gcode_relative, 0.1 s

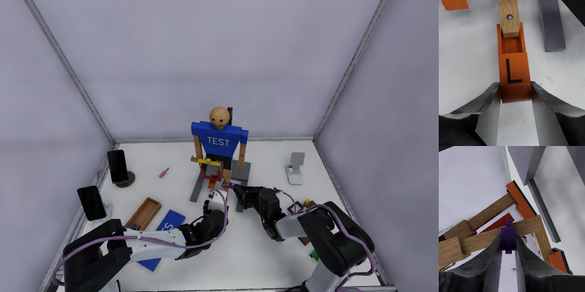R 384 -100 102, 87 37 -32, -39 12 -91, 15. L 284 -22 74, 84 -29 -46, -31 -95 3, 32. Camera -79 -18 836, 69 -1 -72, -2 -100 0

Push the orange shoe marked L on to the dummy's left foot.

T1 G91 G1 X-0.6 Y-0.3 Z0.0 A0.0 B0.0 C0.0 S0.0
T2 G91 G1 X4.3 Y-1.0 Z0.2 A-0.1 B-0.4 C0.0 S0.0
